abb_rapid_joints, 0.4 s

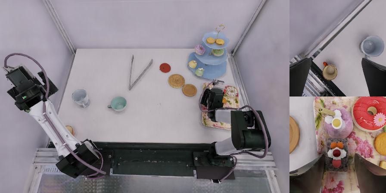R joints 1 84 22 28 15 8, 339 -335 30, 80 -23 -55, -26 -96 2, 48. L joints 42 61 78 -56 -4 -3, 198 497 302, 53 57 -63, 73 -69 -1, 86. Camera -178 14 941, 50 3 -86, 3 -100 -2
T_ROB_R: MoveAbsJ [1.2,84.1,22.1,27.5,14.5,8.4], vmax, fine, tool0;
T_ROB_R: g_MoveTo 48.4;
T_ROB_L: MoveAbsJ [41.6,61.2,78.2,-56.2,-3.6,-2.6], vmax, fine, tool0;
T_ROB_L: g_MoveTo 86.1;

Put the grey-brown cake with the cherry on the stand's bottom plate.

T_ROB_R: MoveAbsJ [1.8,85.8,20.9,32.9,15.8,9.4], vmax, fine, tool0;
T_ROB_R: g_MoveTo 10.9;
T_ROB_L: g_MoveTo 86.2;
